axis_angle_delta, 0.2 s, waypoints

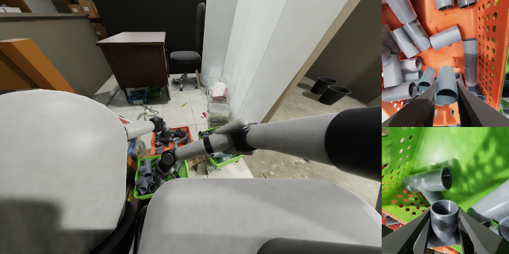R 331 181 72, 45 -1 -89, -66 67 -34, 38. L 492 216 102, 3 -2 -100, -100 0 -3, 29. Base. Camera 64 60 700, 69 -1 -72, 0 -100 1

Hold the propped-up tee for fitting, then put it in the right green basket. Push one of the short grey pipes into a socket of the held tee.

right position: 0.1 -0.4 1.2; rotation: 0.42 0.00 -0.91 0.3; gripper: 0.0
left position: -0.1 -0.1 1.2; gripper: 0.0
base: 0.0 0.0 0.0
